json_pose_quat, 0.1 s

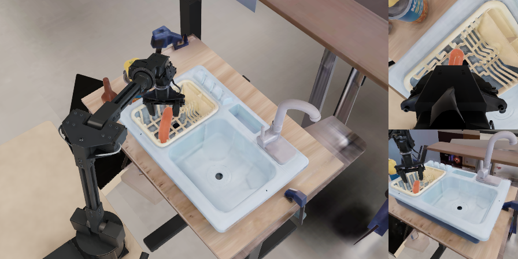R 285 144 67, 0 -1 -100, 74 -67 1, 42. Camera -91 -423 943, 37 44 -82, 77 -64 0
{"arm": {"position": [0.285, 0.144, 0.067], "rotation": [0.005, 0.915, 0.404, -0.004], "gripper": 0.042}}

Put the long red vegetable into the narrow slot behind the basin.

{"arm": {"position": [0.286, 0.144, 0.063], "rotation": [0.005, 0.915, 0.403, -0.007]}}
